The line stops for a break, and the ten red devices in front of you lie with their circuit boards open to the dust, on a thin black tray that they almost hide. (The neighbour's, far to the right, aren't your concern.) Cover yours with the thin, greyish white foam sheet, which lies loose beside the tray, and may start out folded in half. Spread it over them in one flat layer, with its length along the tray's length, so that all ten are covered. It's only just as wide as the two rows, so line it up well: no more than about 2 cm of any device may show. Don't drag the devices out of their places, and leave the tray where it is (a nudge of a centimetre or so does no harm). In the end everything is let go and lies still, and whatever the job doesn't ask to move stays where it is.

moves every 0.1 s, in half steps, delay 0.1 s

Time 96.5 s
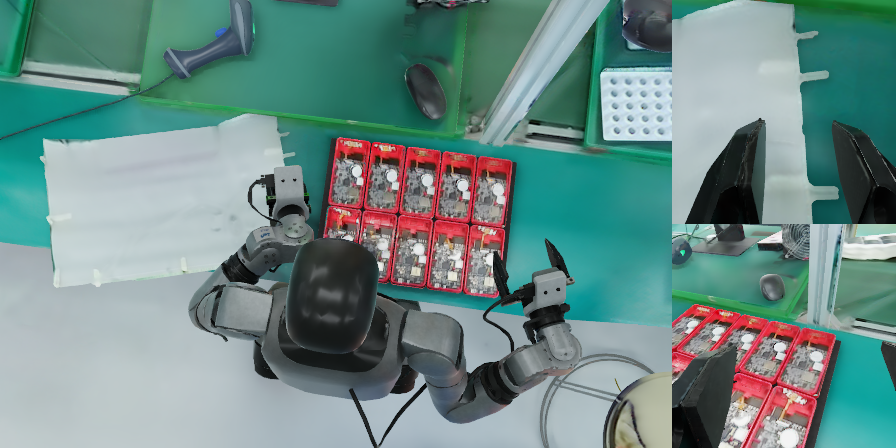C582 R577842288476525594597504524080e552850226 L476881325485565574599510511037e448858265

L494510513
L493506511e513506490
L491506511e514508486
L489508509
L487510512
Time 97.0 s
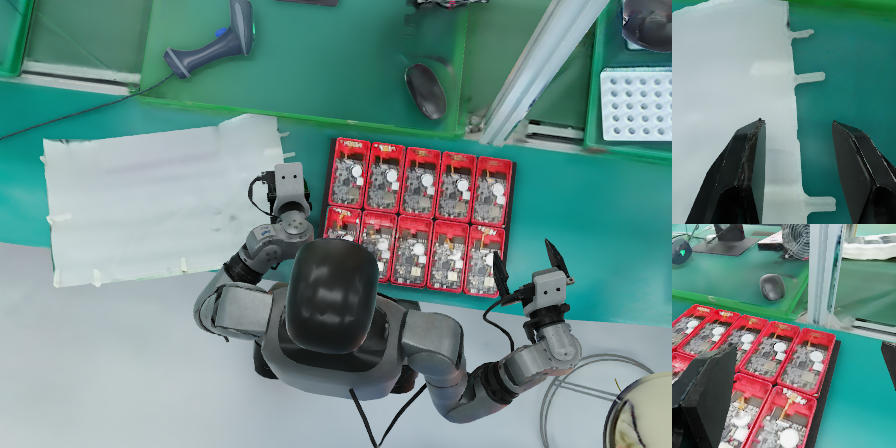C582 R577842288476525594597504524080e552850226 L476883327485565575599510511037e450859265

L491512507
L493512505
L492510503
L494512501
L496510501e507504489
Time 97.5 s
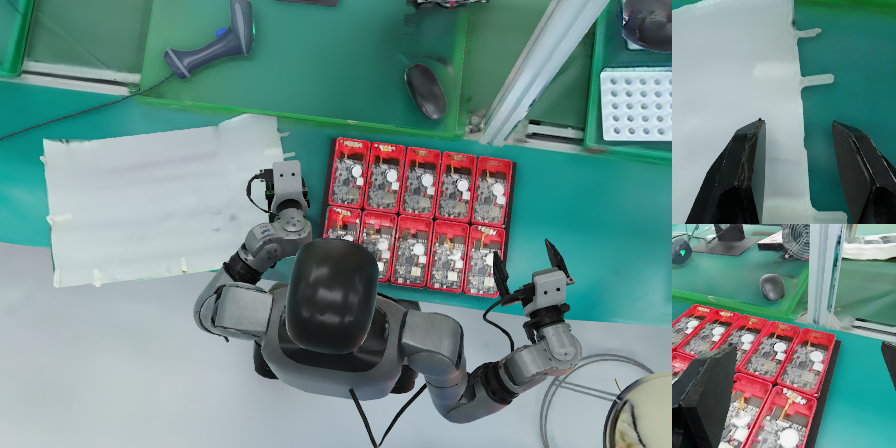C582 R577842288476525594597504524080e552850226 L475885328485565575599510511037e450859264

L496508501e509504489
L494508501
L494508503
L496508501
L496508501
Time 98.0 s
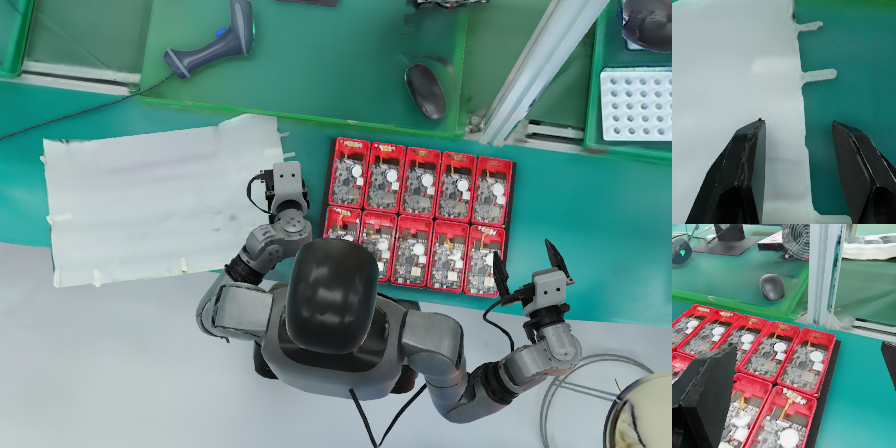C582 R577842288476525594597504524080e552850226 L475886328484565575599511512037e451859263

L498508500
L498510500
L500500500
L500500500500500500500
hold
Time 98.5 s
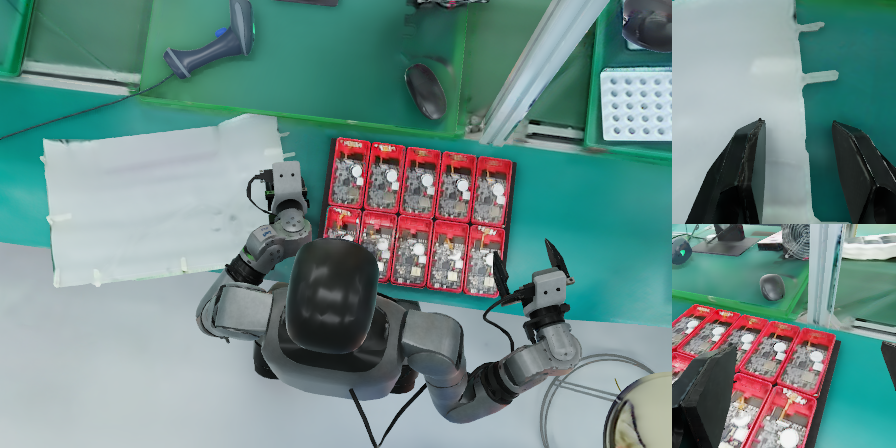C582 R577842288476525594597504524080e552850226 L475887329484564575599510512037e451859263

hold
hold
L498500500500500500463
L498500500500500500463
L500500500500500500478
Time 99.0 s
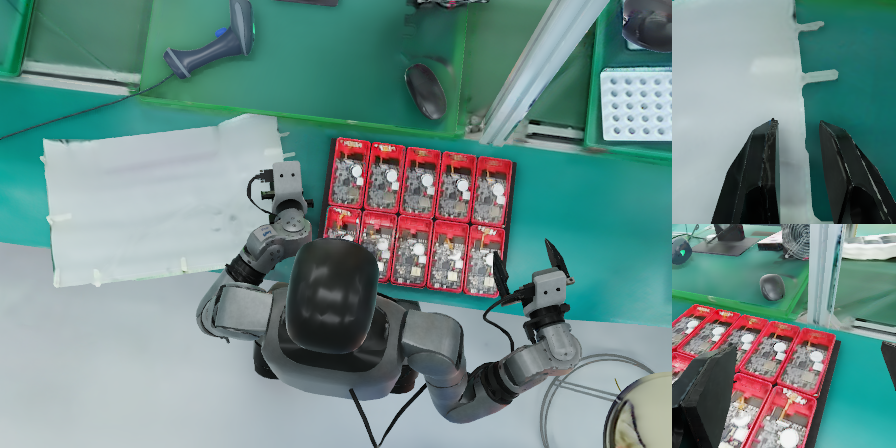C582 R577842288476525594597504524080e552850226 L475887329484564575599510512009e451859263

L500500500500500500492
L500500500500500500492
L500500500500500500492
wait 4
L500470500503504494492
L502440502504508485492
L504420503506512481492
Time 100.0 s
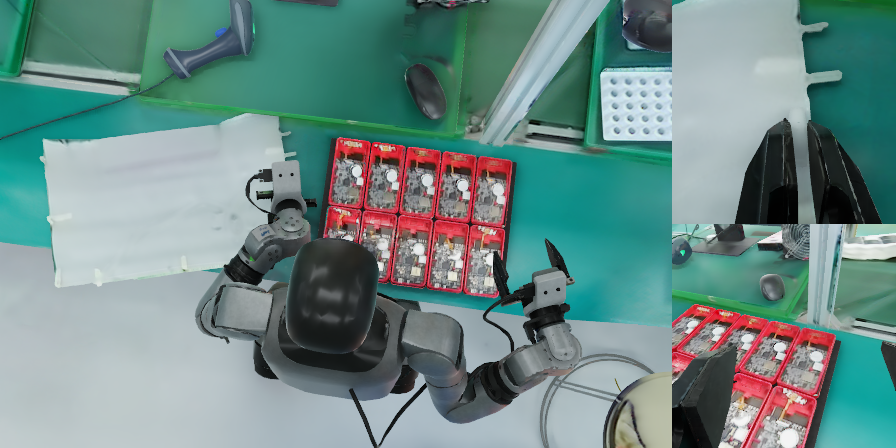C582 R577842288476525594597504524080e552850226 L475881329489564576599505509009e449859264

L506416503507514479492
L508414503507514477492
L510414503505512475492e498494533
L514416502503512473492e495490543
L516420500503512473492
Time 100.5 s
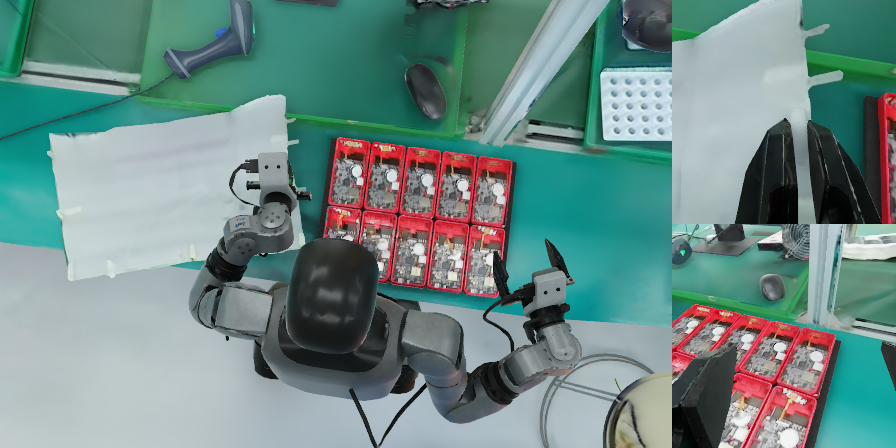C582 R577842288476525594597504524080e552850226 L477863330506560580599489501008e444854270

L518422500501512474492
L518420500500512472492
L512450498497508480492
L510484497494500485492
L520500499494498481492e506508501
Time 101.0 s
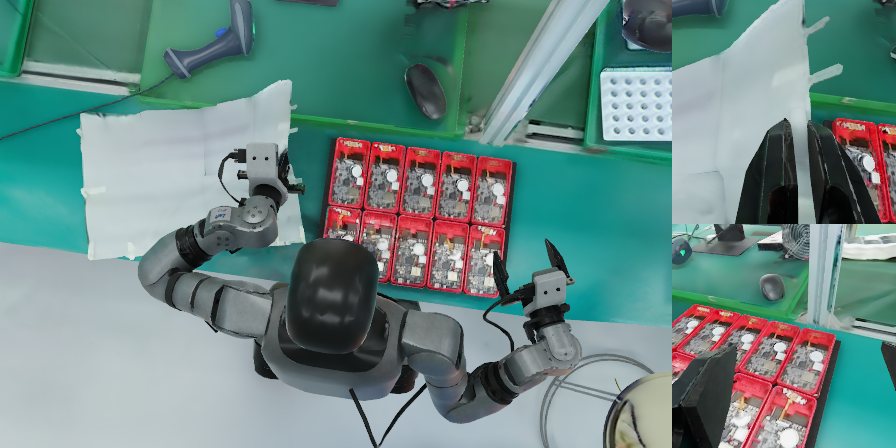C582 R577842288476525594597504524080e552850226 L480851330520557579597476493008e430840278

L503496506499496492492e514522498
L493494509
L487496510
L495498507e508510499
Le512518498
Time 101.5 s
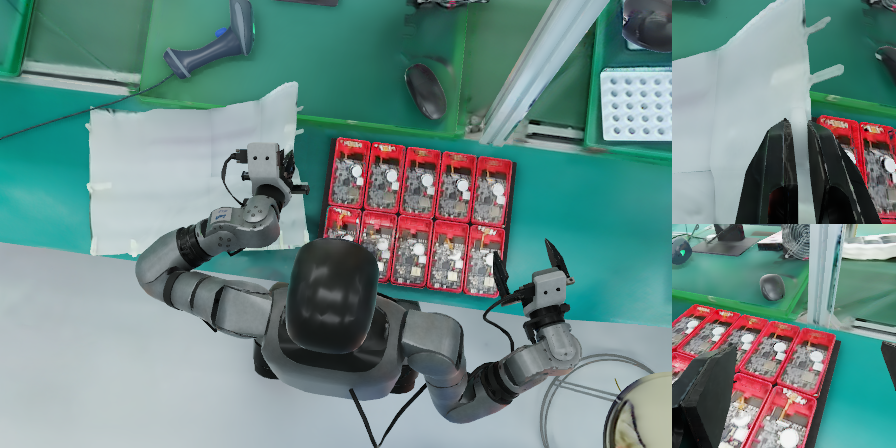C582 R577842288476525594597504524080e552850226 L480850330520557580596474494008e430839278

Le510516499
Le510516499
Le510516499
Le510516497
Le510516497
L530500496
L560502492500502500492
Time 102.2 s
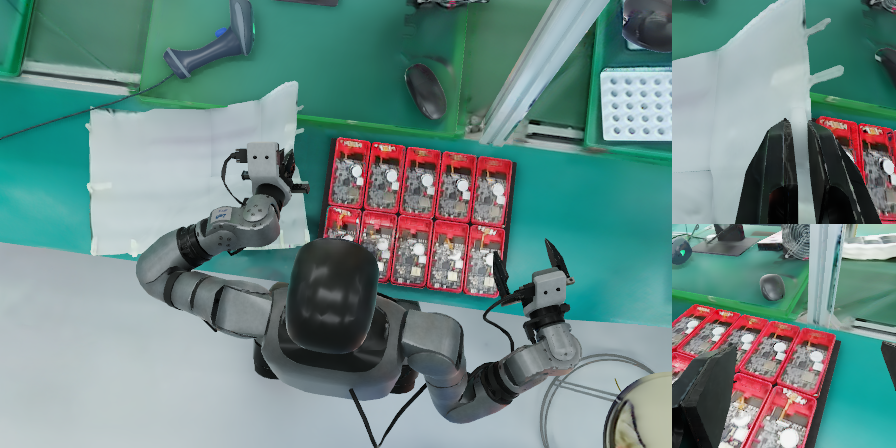C582 R577842288476525594597504524080e552850226 L483849330521556580596472494008e433838283

L567506489
L565516488497502504492
L569516487497502504492
L563520486494500503492
L560548478488498502492
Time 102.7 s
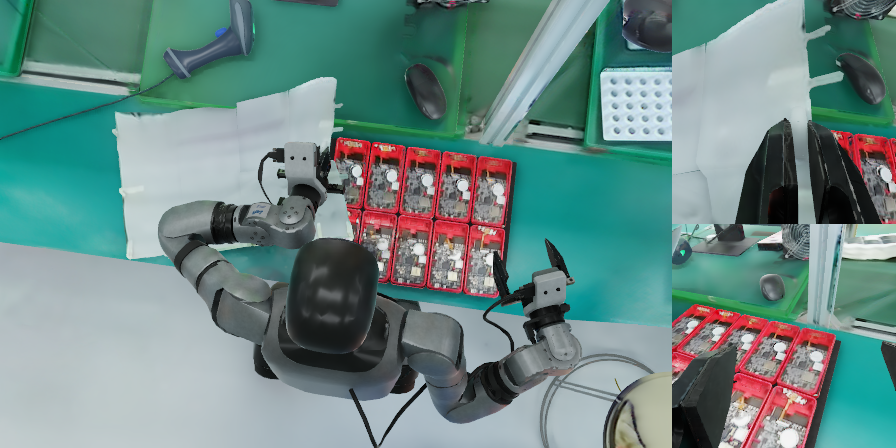C582 R577842288476525594597504524080e552850226 L500846330525552581595473488008e446828299

L558564477486496504492
L542558481489496505492e628408554
L523566491491490507492e606460525
L518578496489488505492
L528560496494494503492
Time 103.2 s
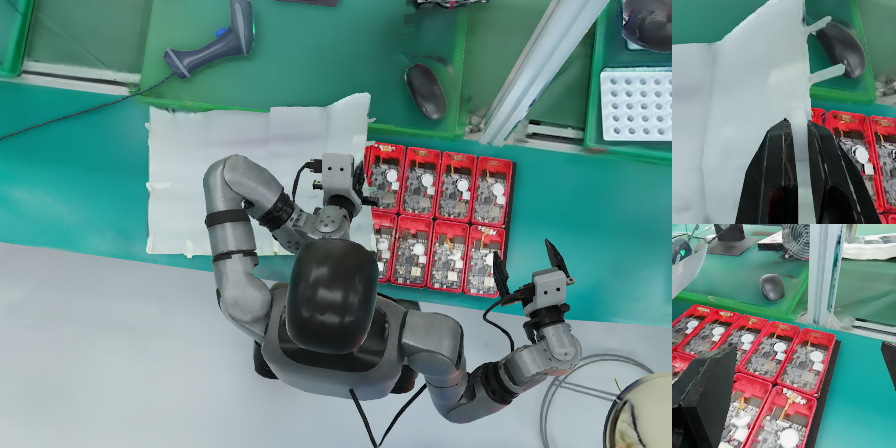C582 R577842288476525594597504524080e552850226 L511858325524559577596474489008e464814310

L528554500497496504492
L530556498499498508492
L528552496499500510492
L520544501501500510492e515542490
L512538502501500510492e505540489
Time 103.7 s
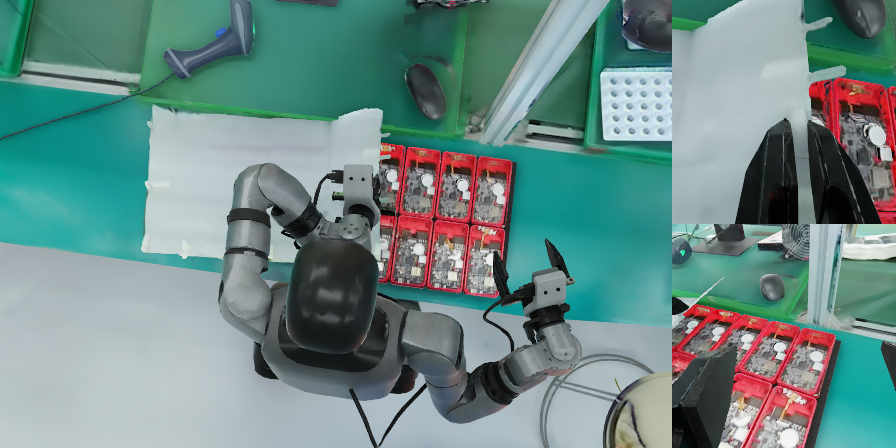C582 R577842288476525594597504524080e552850226 L516870324519563576598480492008e473823309

L514532502501500508492
L518518502503504506492
L512518500
L508518501e495526491
L506514501e491530489
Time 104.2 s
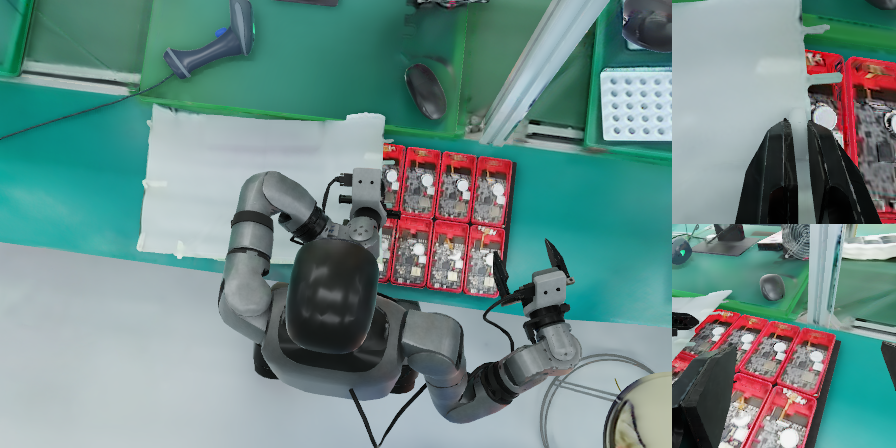C582 R577842288476525594597504524080e552850226 L518878323516565574599485492008e474830307

L510506503
L509502505506502497492
L508506503
L510508501
L508504501
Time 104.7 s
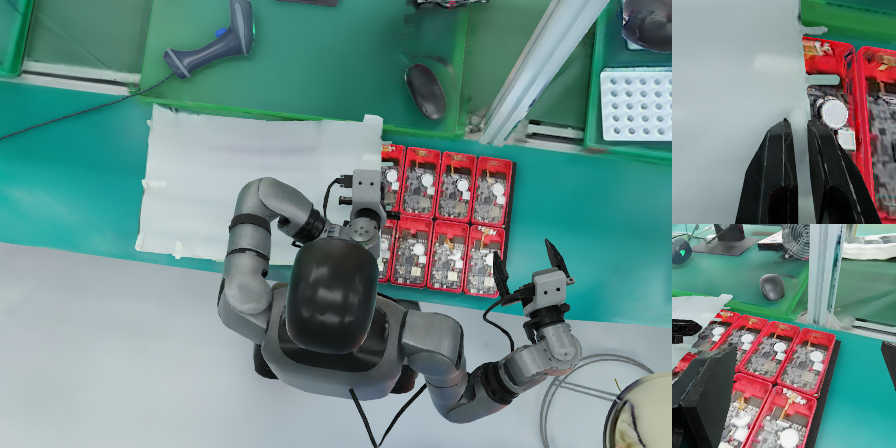C582 R577842288476525594597504524080e552850226 L518880324516564575599485492008e472834305

L506498501e495512495
L506496499e496510497
L506494501
L506492503
L506494501
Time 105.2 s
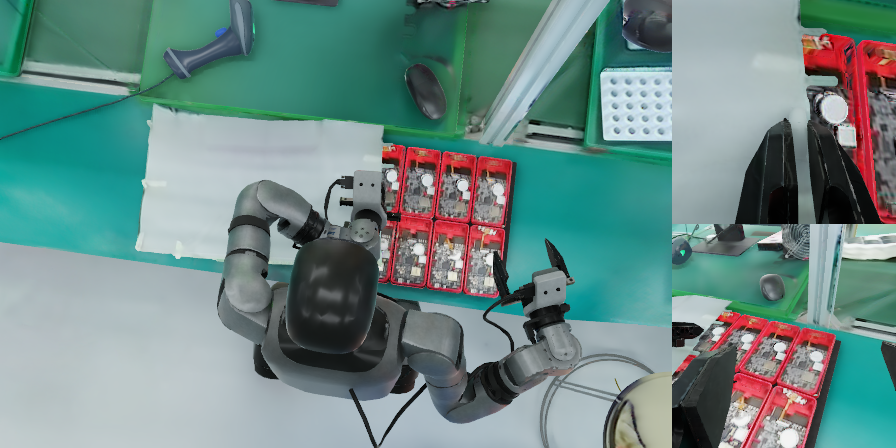C582 R577842288476525594597504524080e552850226 L518880323516564575598485492008e472835305

L506496501
L504496501
hold
hold
hold
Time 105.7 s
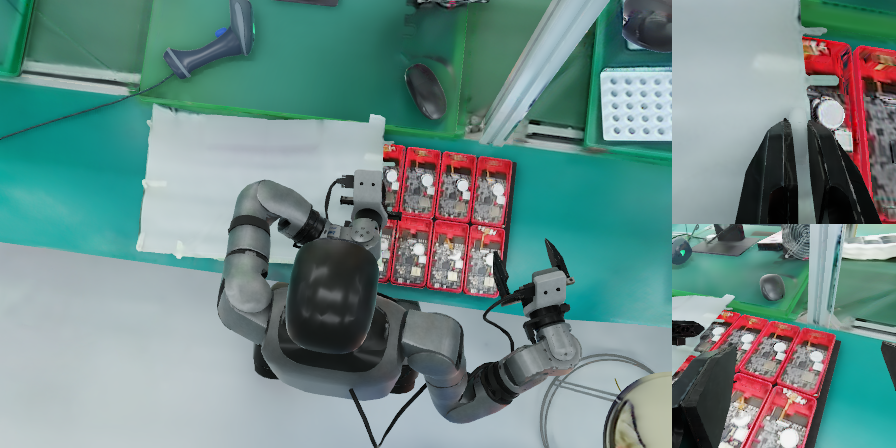C582 R577842288476525594597504524080e552850226 L519880324517563576598484491011e472835305

hold
L500500498500500500526
L500500498500500500526
L500500498500500500519
hold
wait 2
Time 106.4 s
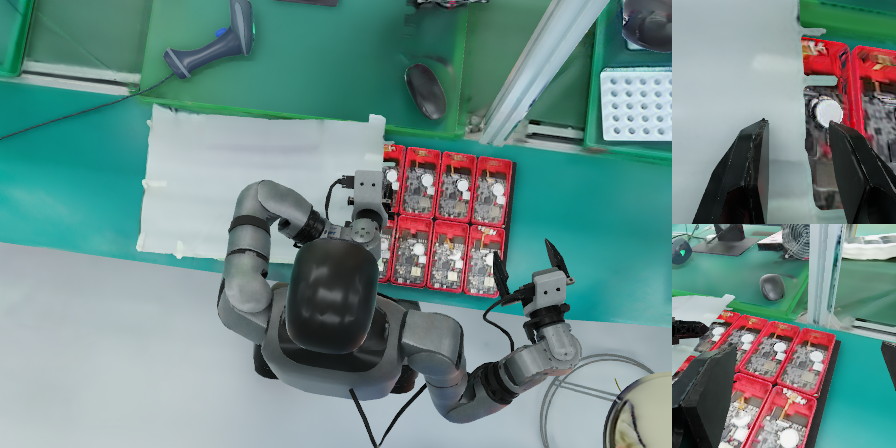C582 R577842288476525594597504524080e552850226 L519880324517563576598484491033e472835305

hold
hold
hold
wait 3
R495504507494500503493 L496490501
R490508513491500505493 L492478501
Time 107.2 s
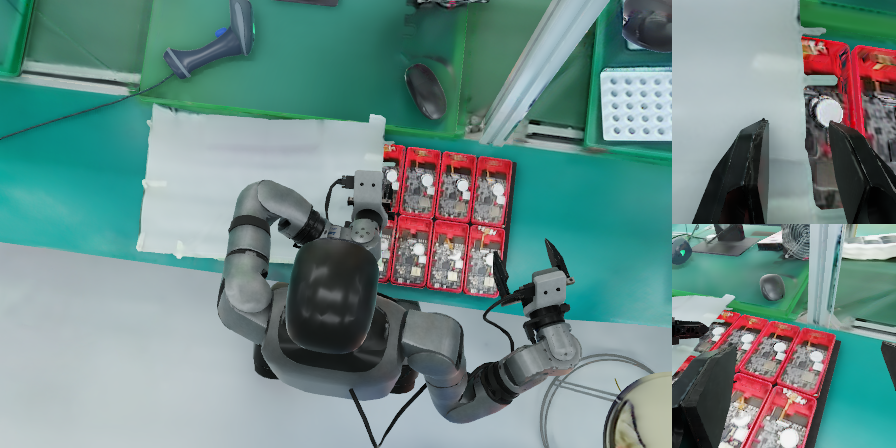C582 R576842289476526593597505524076e553849226 L519879323517563575598484491033e472834305

R484510520487500508500 L490470501
R485512522485500508500e521486491 L488466503
R488510518487500506500e521484489 L492472503
R484510516489498507492 L484478502e489478509
R486508516489500507492 L476484503
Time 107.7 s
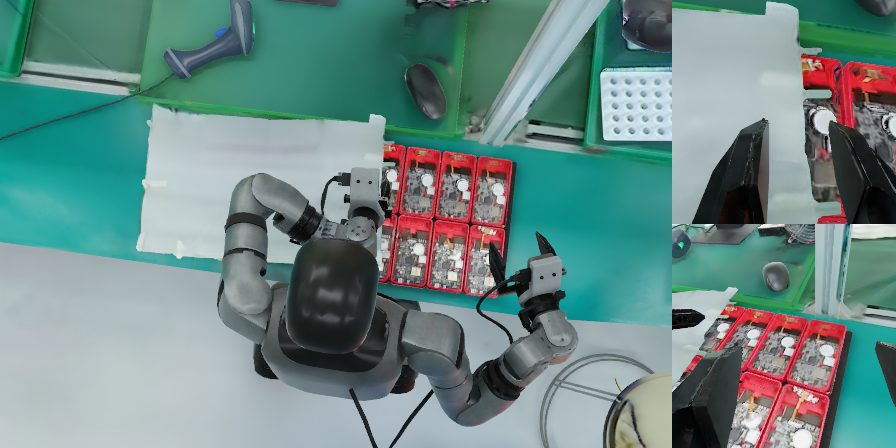C582 R574844292475533591597512523070e556848226 L517873324518563576598484490033e470830307

R486510516489500505500 L468486504
R486510516489498505500 L466488502
R486510516487498508500 L468488502
R488508514489500505500 L472490502
R489508511491500505493 L472492504500498498500
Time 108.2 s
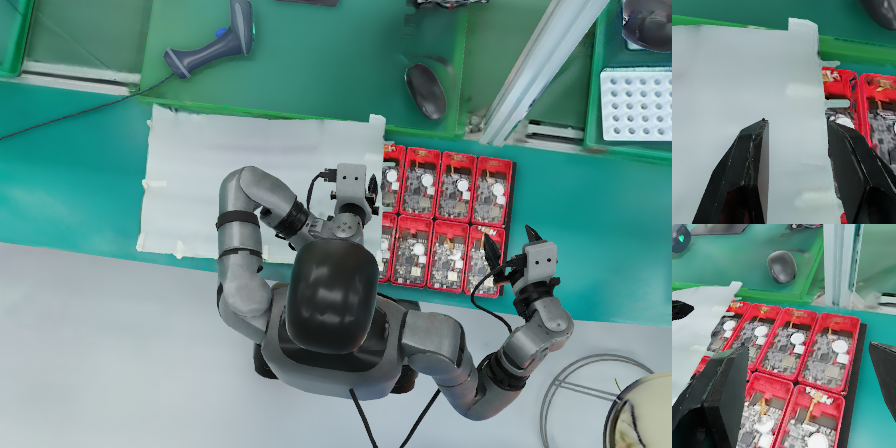C582 R571846296473540588596518521066e559847228 L510870324517563575598484491033e465826308

R491508511491500505493 L470490504
R492508513491500505500 L470490504
R489508511491500505500e519490506 L470492504
R489508511491500505500e519488504 L468492504
R487508512491498505500 L468492504502502500500
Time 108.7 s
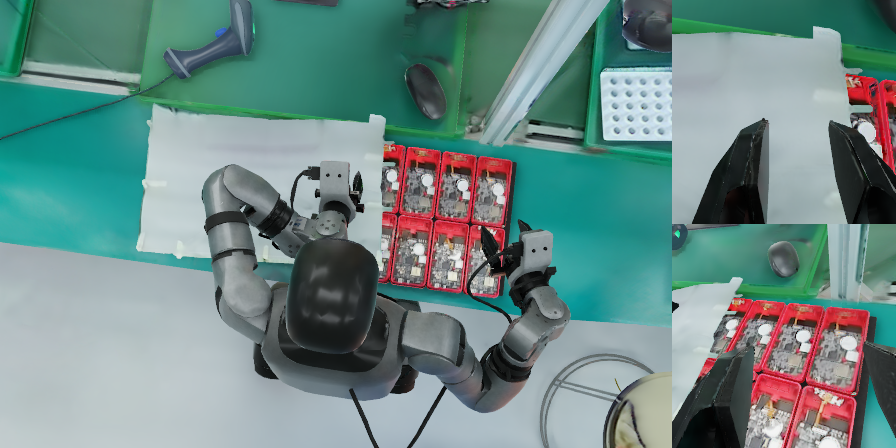C582 R569848299472544585595522520060e562847231 L503868325517563576598483492033e458823308

R491510511489500507500 L468492504
R493506509493500505500 L476494503
R495508509493502505492 L476496501502502498500
R493508511491502505492 L474494501
R492508513491500505500e518490514 L466494502
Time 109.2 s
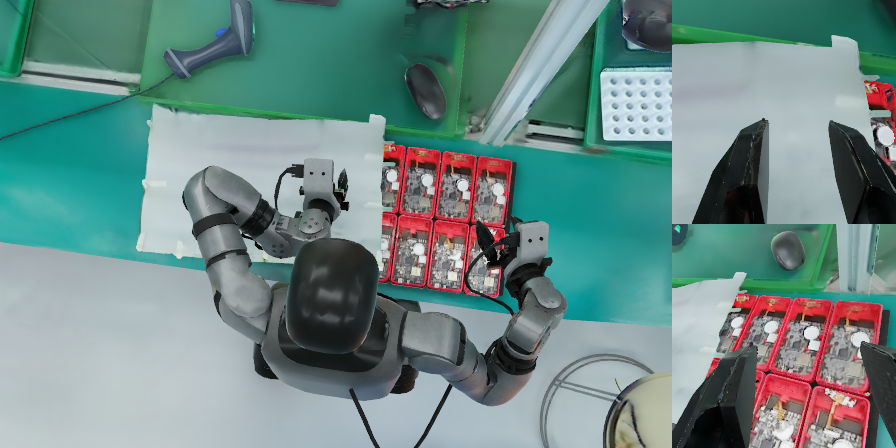C582 R567849301470549582595527518053e566846234 L496867326518562577598482492033e450820306

R491508511488500503500e519488510 L468496502
R489508509491498507500 L468494502
R489506511491498507500 L468494502
R491508511491500505500 L468496500e459492477
R493506511493500505500 L476498499e467496480
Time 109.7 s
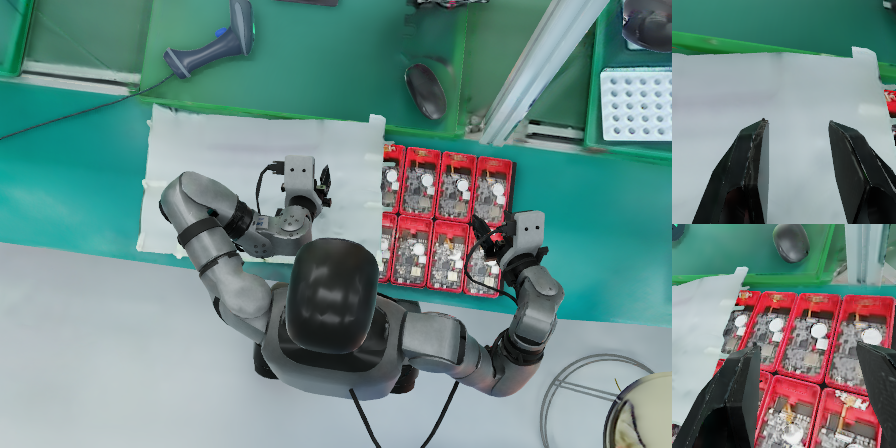C582 R565851304468554578594532516053e569844238 L489865327518562577598482492033e442817303

R491506509493500505492 L476498499
R491504511493500505492 L474498499
R490504513491498507500 L466500500500498500500
R488504514491498507500 L467500498
R490506513491500507500 L468500500
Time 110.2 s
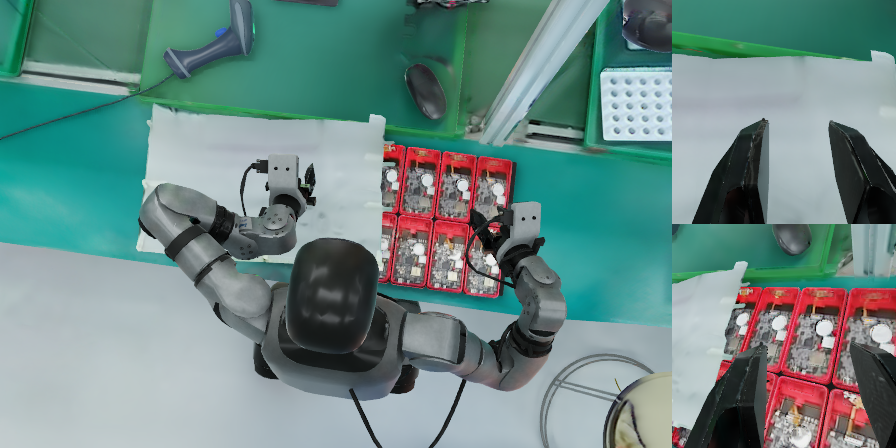C582 R564852306467557575593535514045e571843240 L483864328518561577598481492033e436814298

R487506512491500507500 L466500498
R490504513493498507500 L466502498
R491502511495498505500 L475504495
R493502511495500505493e518476496 L473508495
R491502511493500505493e521470491 L469508496
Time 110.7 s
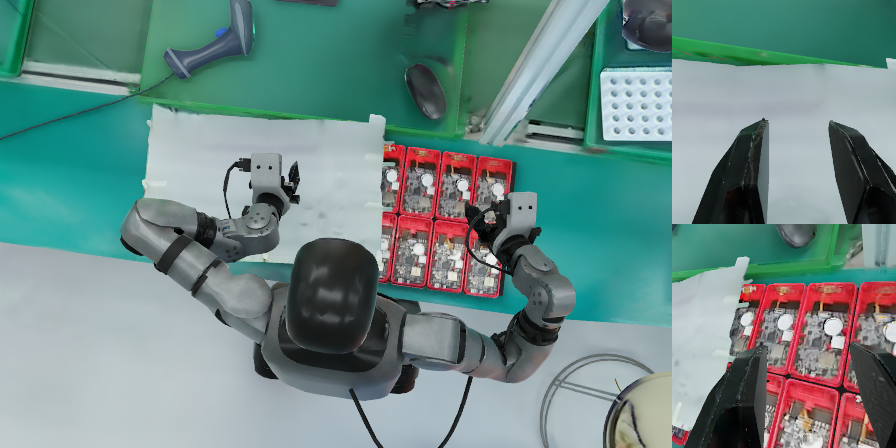C582 R562854308465561571591539512042e573841243 L477863328519560578598481491033e430811291

R490500515493500507500 L461508497497498504500
R486500518495500509500 L465508494495500505500
R488500516495500507500 L465510494495500505500
R490500515493500505500e518468502 L463510495
R492500515493500505500e522462501 L463512495
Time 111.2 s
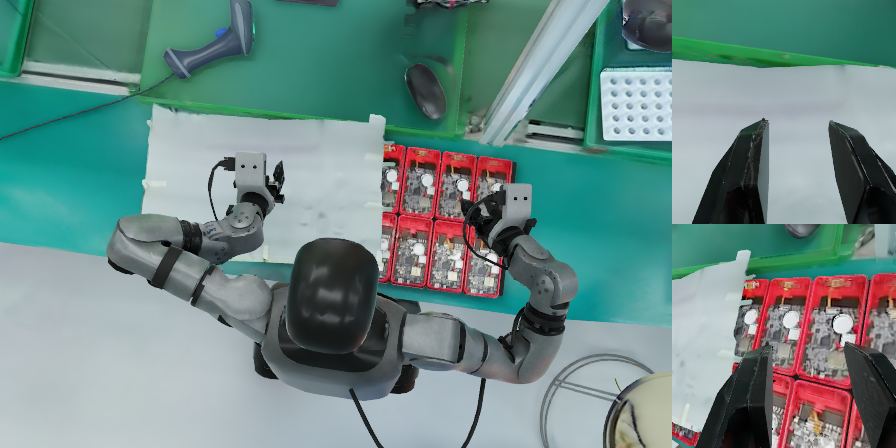C582 R560856310463565566590543509039e576836243 L469863328518560578598483491033e426807283

R494500515495502507500 L467510496
R488500514499504506500 L467510496
R488498514 L465510496
R486498516502502498500 L459510497497496504500
R482498516502502498500e505492509 L461512495495498505500
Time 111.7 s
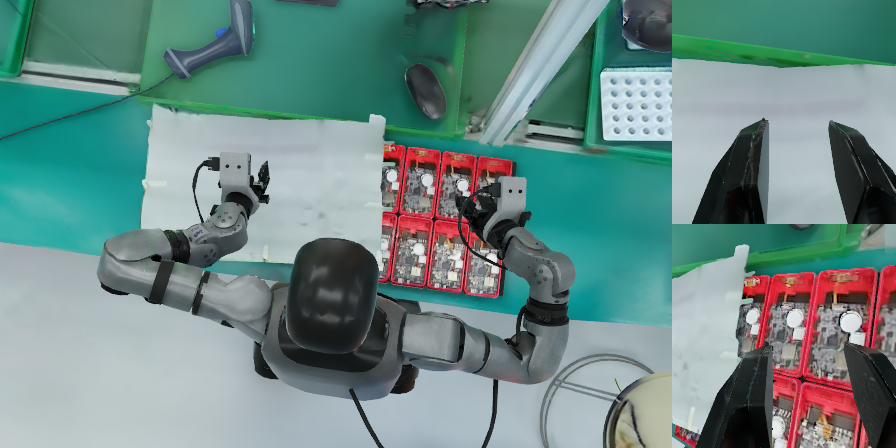C582 R557858312463567565589544506039e578833244 L463863328517561578598484491033e423805276

R480500515e505494509 L461510495494498503500
R482500514500502500500 L459510497
R484500514 L461510497
R486496514500502500500 L467508498496498502500
R483498512504504498500 L467508498
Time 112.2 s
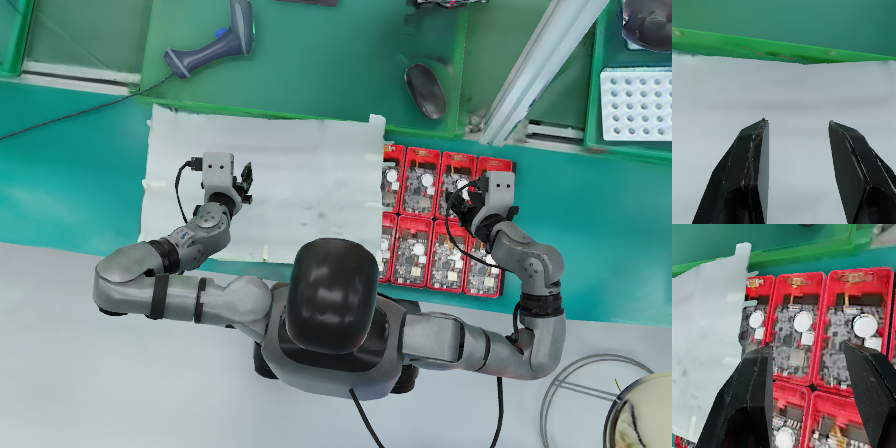C582 R553860314464568564590544504039e578833245 L456864328516562577598485491033e422804269

R477498511505504493500 L466506498
R473498513507506493500 L460506499
R473500511505504493500 L460506499498496502500
R473500513507506493500 L460508499e502488488
R473500513507504493500 L457508497e503488490
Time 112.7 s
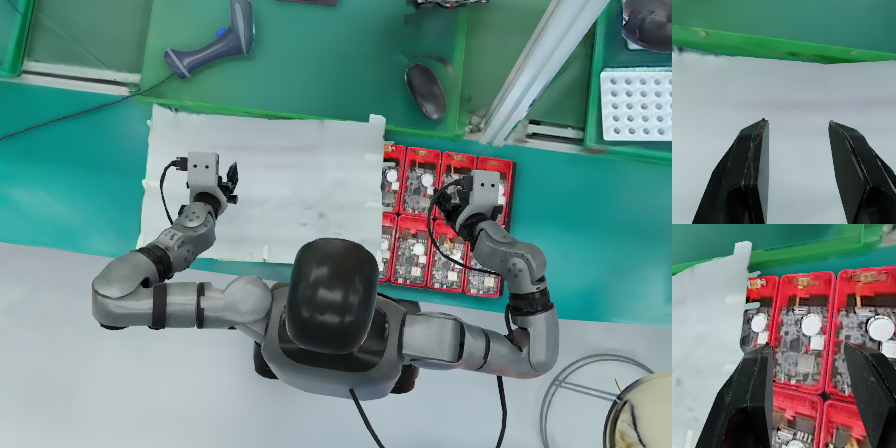C582 R548862315470569566592539502039e577835246 L450865328515563576599486492033e422804265

R473500513507504491500 L458500503500498502500
R481498512507504491500 L467490510
R481500510507504493500 L464502503
R479502513507506493500 L460508499496494502500
R476502515507506491500 L455512498496494502500
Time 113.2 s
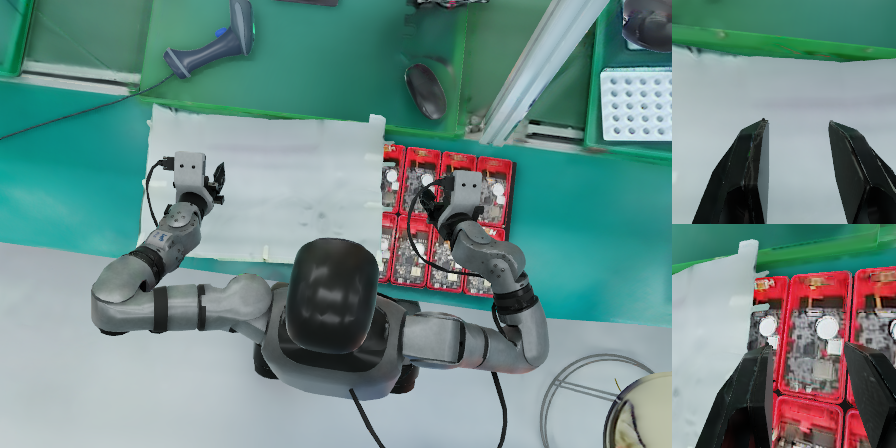C582 R543864316475568568594535500039e575839249 L444865328516562577599486490033e422802263

R475502513507504489500e488516520 L453512496496494502500
R475502511507504489500e488516520 L451512496498494502500
R475502511507504491500 L451512496498494502500
R473502511507504491500 L451510496498494502500
R481500510507504493500 L459508497498494502500
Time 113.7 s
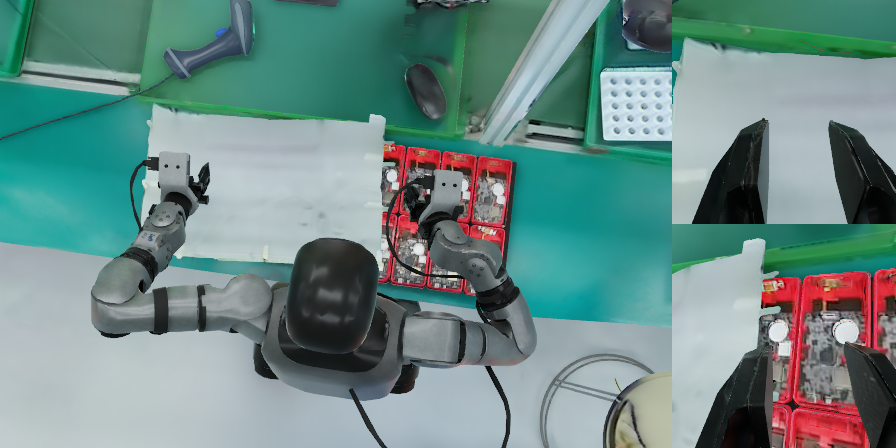C582 R537866318481568571596529498039e571843252 L437866329516563576599487490033e422802262

R481500510507504491500 L459510497496494502500
R481500510507504491500 L455512496496494502500
R477500513507504491500 L453514496496494502500
R477502511507504491500 L453516494498492500500
R477502511509504491500 L453514496498492500500
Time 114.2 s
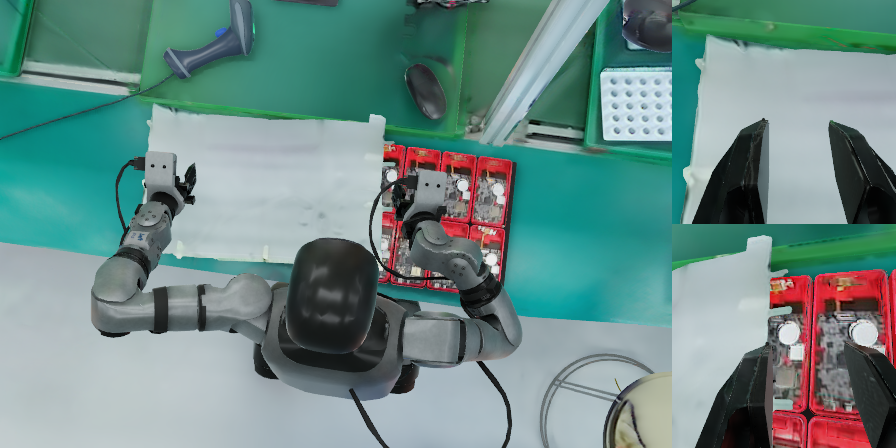C582 R532868319487568572597523495039e566848255 L431868329515563576599489490033e422802263

R479502511509504489500 L451514496498492500500
R479500513509504489500 L449514496498494502500
R483498510507502491500 L455512496498494502500
R487502510505502493500 L455512496498492502500
R487502510505502495500 L455512496498492502500
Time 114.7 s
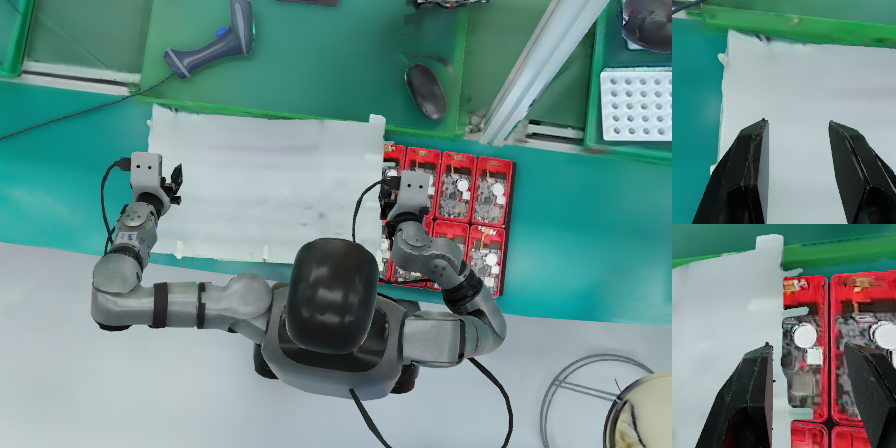C582 R528870320493566574598517493039e562851257 L425870329514563576599489491033e422803266

R485502510506500497500 L453514496498492502500
R487500508506500497500 L453514496498492502500
R487500508 L453512494498492502500
R485498508 L455510494498492502500
R487498508504500498500 L457510493498492502500
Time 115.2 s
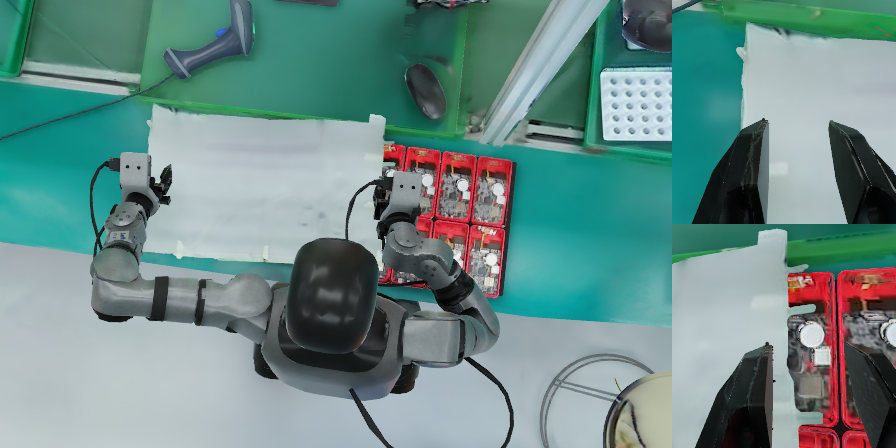C582 R526872320495566575599516493039e559852257 L419873329514564575599489491033e422804269

R487498508 L459508495500492502500
R491496507506500497500 L461506495501490504500
R491496507506500497500 L465508494501490504500
R491496507506500497500 L469510494498492502500
R491500507 L469512494498492502500
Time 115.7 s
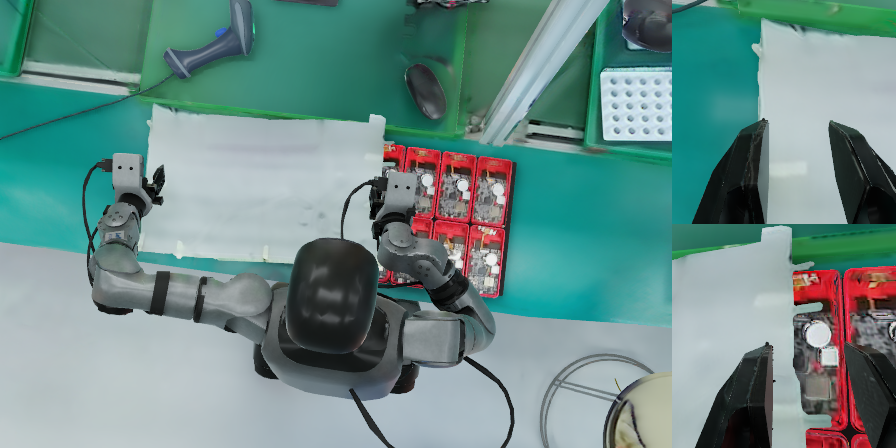C582 R525873321497565576599514493039e558853257 L417875329514564576599489491033e422805271

R493498507 L467510494499492504500
R491496507 L469510492501492504500
R489496505506498499500 L471506492499494506500
R491496505 L473500497501494504500
R493494505 L476496501501494504500
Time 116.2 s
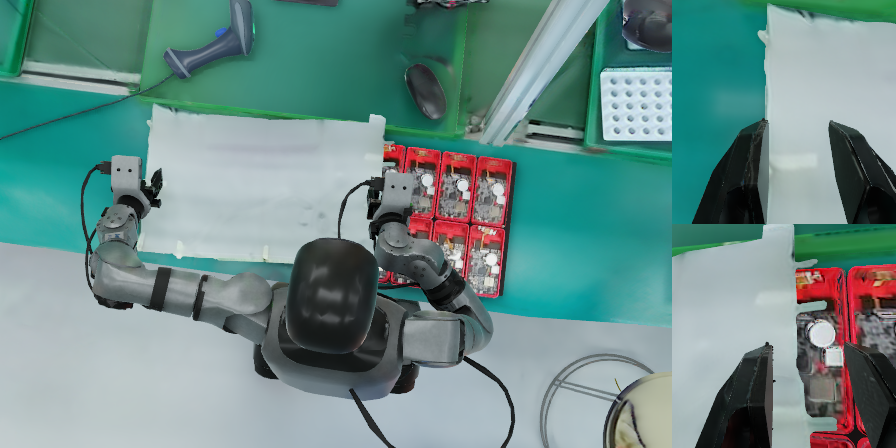C582 R524874321498565576599512493039e557853257 L415877329513565575599491491033e422806273

R495494505 L477498497500492502500
R495492505 L477500495498492502500
R495492505 L477500493498492502500
R495492505 L481500496500494502500
R497492504 L488500498
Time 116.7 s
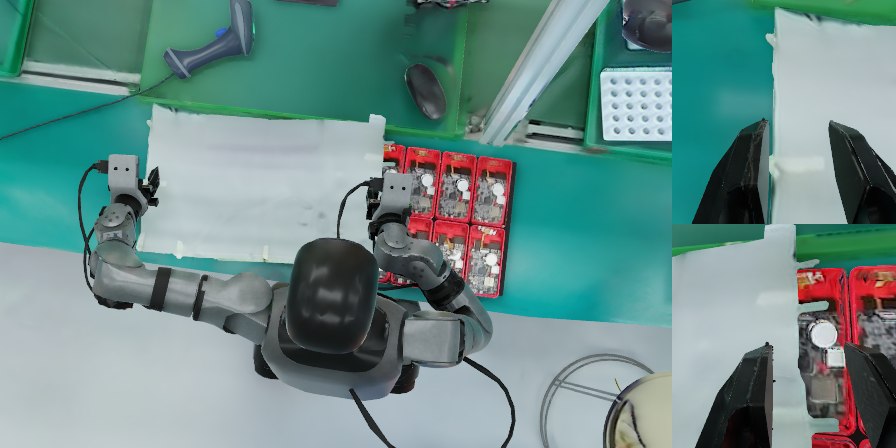C582 R524873321497564577599512493039e557854257 L413877328510566575599491494033e422806273

R496494502 L492498499
R496496502 L496496502
R496496502
hold
hold
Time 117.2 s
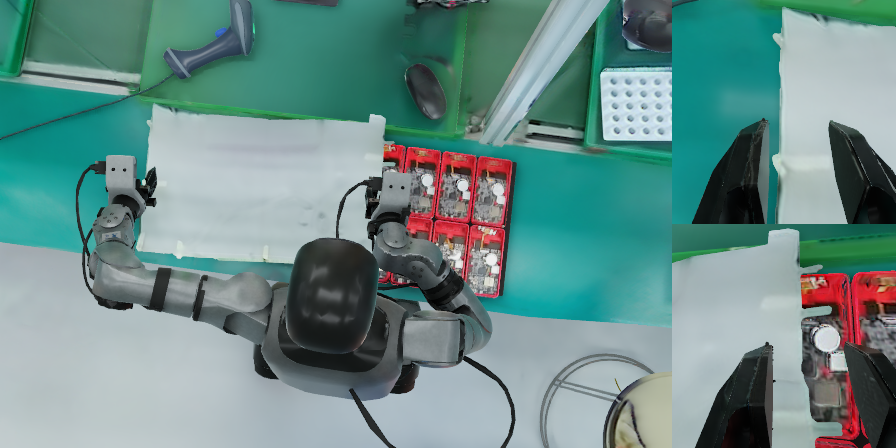C582 R523873322497563577599513494039e557854257 L413876329510565575599492494033e422806273

hold
R498506500 L498510500
R496510501 L496516501
R496514501 L499518504
R496518501 L504508520509502495500
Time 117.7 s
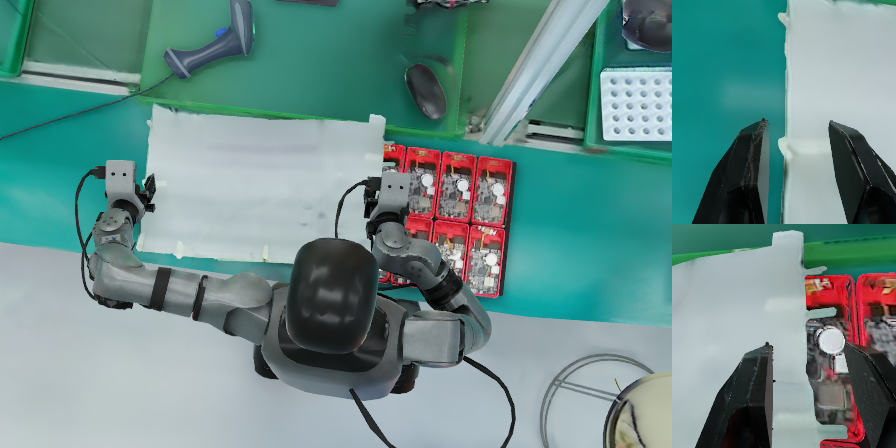C582 R523873322496563578599513494039e556854257 L411881325508570571600493495033e422808273

R498514500 L506496530513502492500
R498514498498502496500 L510482545517502494500
R500514498 L512476551520502496500
R500514498 L507496523508502497500
R500514500 L499508506
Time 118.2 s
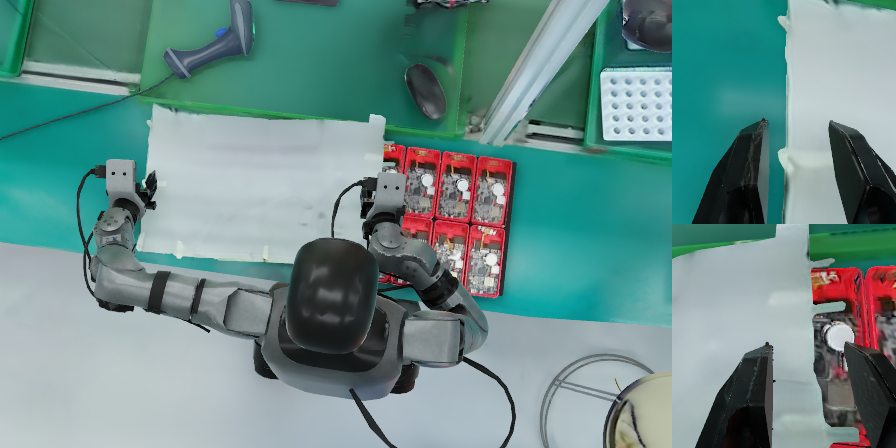C582 R522876322498563578599512494039e555854257 L412882329511564576599490495033e421812272

R498514498 L498510502
R500512498 L500510500
R500512498 L500510500
R500514498 L500510500
R500516498 L500512500
